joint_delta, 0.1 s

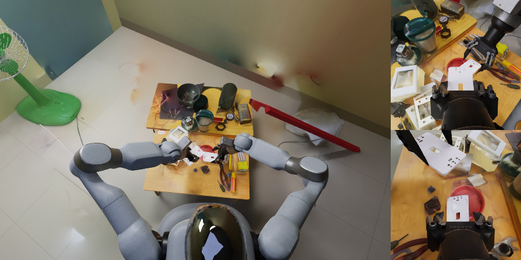R joints 10 48 -75 84 47 -25 -34, 510 -63 39, 9 49 -87, 99 -16 1, 77. L joints -50 -56 110 -110 -113 20 -11, 486 42 144, 32 -39 -87, -76 -65 1, 66. Camera -20 40 1352, 48 0 -88, -2 -100 -1

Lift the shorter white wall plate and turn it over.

R493507500492501502504497 L500500500500500500500459
